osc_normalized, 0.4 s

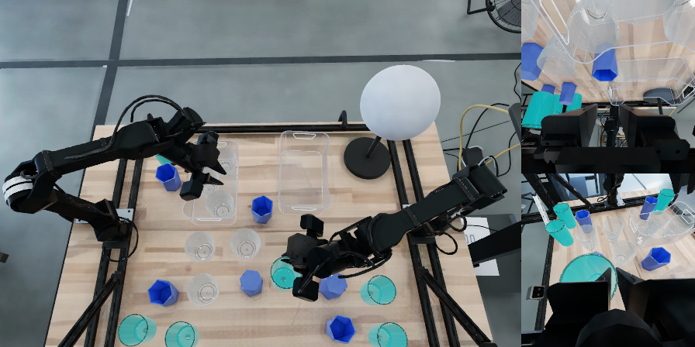R -123 -38 206, 9 69 -72, 98 -18 -5, 6. L 91 127 213, -17 -67 -72, 98 -21 -3, 28. Camera -285 20 1018, 43 0 -90, -1 -100 -1

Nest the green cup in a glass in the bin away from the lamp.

[0.320, 0.035, 0.049, 0.000, -0.002, -0.287, 1.00, -0.138, -0.151, 0.141, -0.037, -0.026, -0.299, 0.30]
